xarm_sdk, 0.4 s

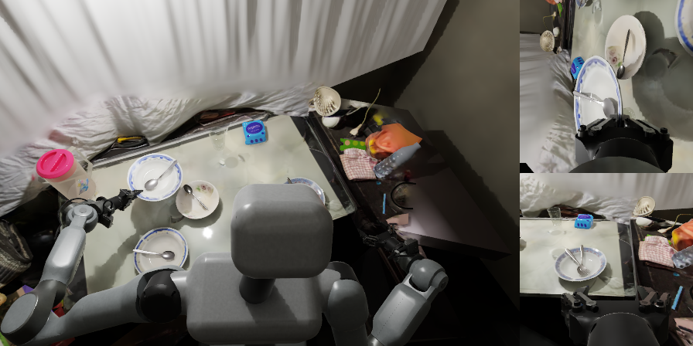R 298 -455 227, 76 29 -58, 37 -93 2, 89. L 469 462 204, 67 -43 -60, -44 41 -80, 6. Camera -142 9 1372, 51 -3 -86, -2 -100 3
right.set_servo_cartesian([297.8, -454.9, 227.2, 177.7, -54.7, 23.8])
right.set_gripper_position(850)
left.set_servo_cartesian([469.4, 462.1, 203.7, -126.9, 4.8, -126.3])
left.set_gripper_position(61)

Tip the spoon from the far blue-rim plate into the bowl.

left.set_servo_cartesian([469.9, 455.1, 195.0, -132.4, 19.9, -127.5])
left.set_gripper_position(0)
